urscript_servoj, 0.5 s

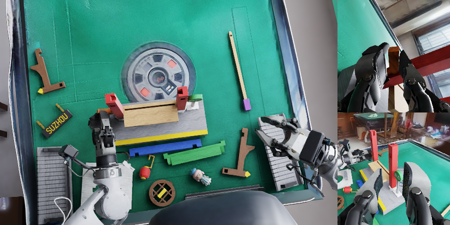R joints -132 -41 112 -126 -54 -39 -20, 307 -195 300, 57 82 7, 82 -58 4, 28. L joints 88 -56 -40 -96 1 -6 55, 410 197 129, 100 1 4, -3 -44 90, 12. Camera 216 33 1147, 17 -2 -98, -13 -99 0
servoj([-2.3053, -0.7138, 1.9601, -2.1948, -0.9492, -0.6770, -0.3410]) # right
rq_move(196) # right
servoj([1.5309, -0.9755, -0.6966, -1.6823, 0.0150, -0.1014, 0.9562]) # left
rq_move(229) # left

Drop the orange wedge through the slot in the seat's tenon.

rq_move(195) # right
servoj([1.5302, -0.9782, -0.6961, -1.6774, 0.0159, -0.1018, 0.9567]) # left
rq_move(207) # left
